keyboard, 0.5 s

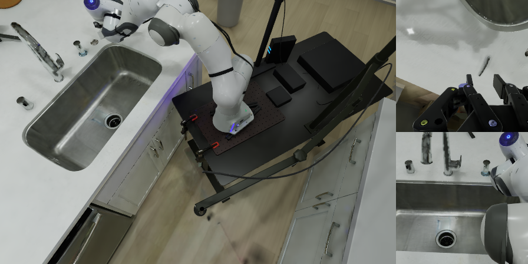R -502 908 1106, -15 81 57, -92 9 -38, 38. Camera 1230, 0 90 43, 100 0 0

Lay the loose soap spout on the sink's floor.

> a14 f45 w40 k3 e1 j2
